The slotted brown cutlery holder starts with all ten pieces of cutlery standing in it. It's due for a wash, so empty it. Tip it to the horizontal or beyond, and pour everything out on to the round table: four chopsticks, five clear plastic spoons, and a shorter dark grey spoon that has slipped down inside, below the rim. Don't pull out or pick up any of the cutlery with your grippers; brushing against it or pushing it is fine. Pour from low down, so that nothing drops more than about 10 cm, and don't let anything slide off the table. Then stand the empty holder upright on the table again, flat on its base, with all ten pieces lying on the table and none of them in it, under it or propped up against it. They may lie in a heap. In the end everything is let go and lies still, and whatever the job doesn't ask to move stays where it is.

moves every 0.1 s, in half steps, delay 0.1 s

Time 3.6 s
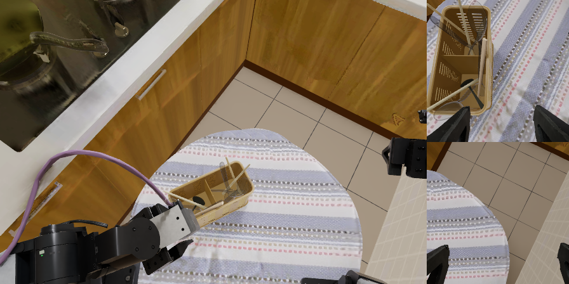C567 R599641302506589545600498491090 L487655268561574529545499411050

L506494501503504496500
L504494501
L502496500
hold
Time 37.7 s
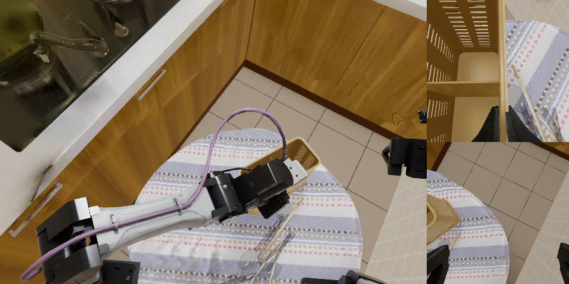C567 R599641302506589545600498491090 L543677295560575528550492414004

L501512533518492501497
L499518530518492503497
L499520530518492503497
L498518528516492504497
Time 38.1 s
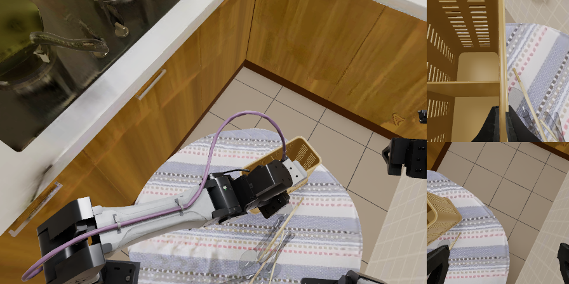C567 R599641302506589545600498491090 L543678295562573529550492414004

L496516528515492506497
L494516527513492506497
L494514525513492506497
L494514525513492508497
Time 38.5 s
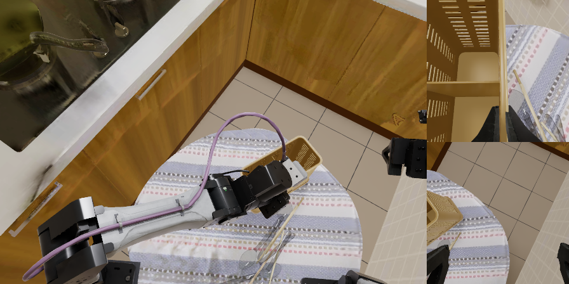C567 R599641302506589545600498491090 L544678295562572530550493414004

L494514525513492508497
L494514525513492506497
L492512525511492506497
L491510519509494507497
L489510517507494507497
